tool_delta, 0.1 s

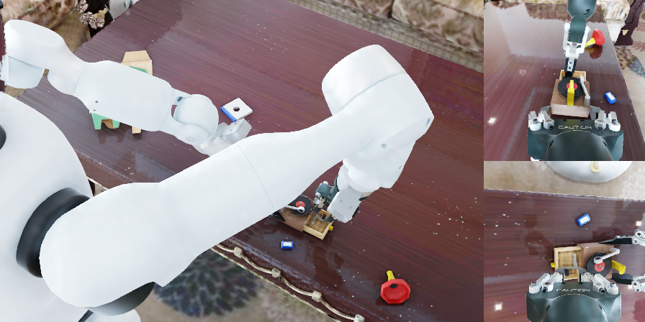R 172 1039 680, -20 95 24, -81 -30 50, 24. L 102 1049 710, 69 64 -33, -43 0 -90, 69. Camera 1064, 0 78 63, 100 0 0

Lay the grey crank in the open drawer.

R499500504500499500512 L500500500500500500458
